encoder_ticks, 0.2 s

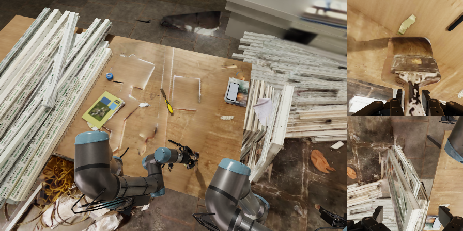R joints -16 -125 103 -59 -63 -108, 197 -595 522, 48 1 -88, -1 100 0, 88. L joints 27 -83 144 -191 -91 2, 336 -28 211, 28 -58 -76, 91 42 1, 35. Camera 60 33 1358, 41 11 -90, 27 -96 0
1870,625,3217,1377,1337,815,88,2357,1106,3687,-130,1013,2069,35

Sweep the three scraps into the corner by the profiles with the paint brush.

1870,625,3217,1377,1337,815,88,2377,1081,3720,-140,977,2110,0
